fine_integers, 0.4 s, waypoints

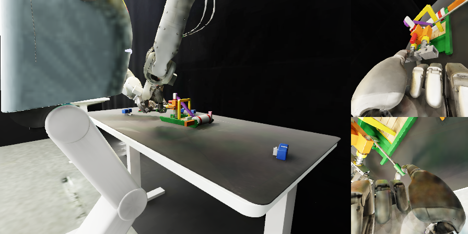R 332 -2 71, 51 5 -86, 9 -100 0, 10, tips -33 -87 197, -30 -101 197, -18 -75 101, 2 -78 93, 20 -85 82. L 458 113 71, 42 -91 1, 2 0 -100, 21, tips -45 85 194, -44 114 195, -21 77 100, 0 79 94, 18 86 83. Camera -139 -683 200, 63 75 -19, 77 -64 0
33177,-151,7051,-29981,-1310,-8317,1032,-3286,-8657,19717,-2984,-10101,19682,-1753,-7543,10147,224,-7765,9336,2003,-8479,8167,45754,11326,7111,-4239,19677,-19773,2116,-4461,8468,19411,-4360,11352,19456,-2056,7749,10003,-45,7916,9393,1790,8600,8269

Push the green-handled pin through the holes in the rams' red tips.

33177,-144,7055,-29982,-1287,-8329,0,-3288,-8651,19721,-2983,-10099,19680,-1754,-7543,10146,234,-7751,9350,2002,-8480,8167,45749,10742,7113,-4243,19657,-19782,0,-4464,8456,19418,-4362,11356,19457,-2055,7749,10003,-45,7916,9392,1788,8603,8267
